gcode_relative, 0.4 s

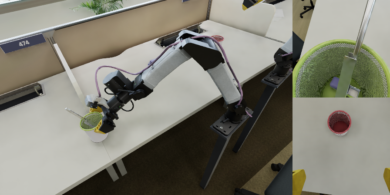R 282 -271 315, 47 1 -88, 2 -100 0, 94. L 321 714 116, 18 88 -44, 98 -21 -2, 88. Camera -149 774 612, 60 -41 -69, -63 -77 -9

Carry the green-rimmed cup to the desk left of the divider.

T1 G91 G1 X0.0 Y0.0 Z0.0 A0.0 B0.0 C0.0 S94.4
T2 G91 G1 X10.1 Y64.0 Z-16.7 A1.5 B-1.2 C7.4 S62.4
